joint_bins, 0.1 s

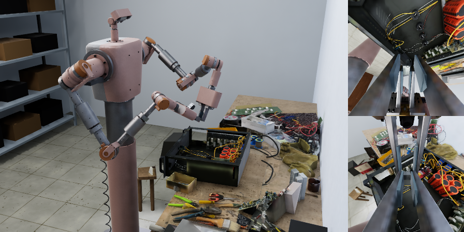R joints 127 -85 -114 -104 41 80 -13, 471 -27 238, 50 67 -56, 80 -60 0, 11. L joints -145 -107 134 -66 -52 107 -116, 488 -4 236, -22 -31 -93, 81 -59 0, 21. Camera 941 -1678 879, -32 88 -34, 94 34 0

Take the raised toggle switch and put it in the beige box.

128 128 128 128 128 128 128 24 124 128 126 129 126 131 128 66
